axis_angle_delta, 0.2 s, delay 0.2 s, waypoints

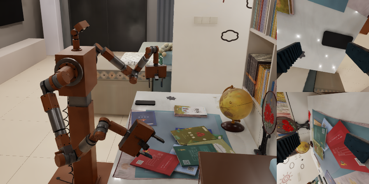R 533 -518 155, 78 27 -57, -55 -16 -82, 88. L 468 411 153, 1 0 -100, -97 -26 -1, 88. Base. Head 0 52. Camera 602 -1717 877, -12 93 -34, 99 12 0

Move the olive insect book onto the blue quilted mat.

right position: 3.8 6.8 -1.3; rotation: -0.17 0.53 -0.83 3.6
left position: 0.0 0.1 0.0; rotation: -0.39 -0.17 0.90 0.1; gripper: 8.8
base: 0.0 0.0 0.0
head: 0.0 -0.1
